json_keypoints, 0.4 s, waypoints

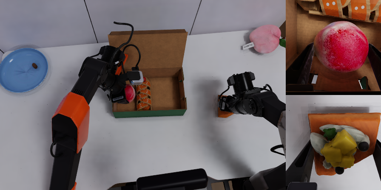R 299 -307 22, 28 -6 -96, -24 -97 -1, 75. L 387 80 49, 2 -33 -94, -100 -7 0, 74. Camera 74 50 870, 34 -4 -94, -11 -99 0
{"right": {"points": [265.9, -299.6, 136.7, 310.6, -261.2, 21.9, 287.5, -353.4, 21.4]}, "left": {"points": [384.6, 118.8, 162.3, 340.0, 76.2, 49.1, 434.1, 82.9, 48.8]}}

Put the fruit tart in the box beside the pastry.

{"right": {"points": [265.9, -299.6, 136.7, 309.7, -265.1, 21.9, 288.5, -349.6, 21.4]}, "left": {"points": [384.6, 118.8, 162.3, 333.3, 75.7, 49.1, 440.8, 83.4, 48.8]}}
